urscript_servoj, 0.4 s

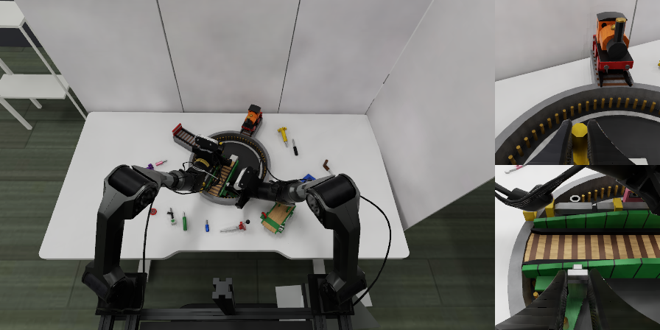R joints 28 119 -46 -51 -43 20, 328 1 52, 34 80 -50, 92 -40 -1, 16. L joints -32 124 -61 -14 -41 10, 477 45 82, 86 -37 -35, -39 -92 0, 11. Camera -106 -36 939, 51 -2 -86, 1 -100 3
servoj([0.4803, 2.0808, -0.8095, -0.8868, -0.7438, 0.3562]) # right
rq_move(214) # right
servoj([-0.5655, 2.1686, -1.0598, -0.2478, -0.7164, 0.1679]) # left
rq_move(227) # left

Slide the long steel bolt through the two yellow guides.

rq_move(255) # right
servoj([-0.5667, 2.1598, -1.0363, -0.2405, -0.7323, 0.1571]) # left
rq_move(255) # left
